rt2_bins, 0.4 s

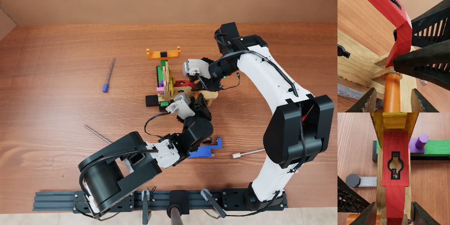R 377 -60 133, -3 59 -81, 100 7 1, 35. L 336 -72 108, 94 -22 -27, 4 -70 72, 35. Camera 62 30 787, 31 0 -95, -1 -100 0

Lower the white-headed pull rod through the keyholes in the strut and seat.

0 128 116 149 130 127 125 158 110 136 135 130 130 128 158
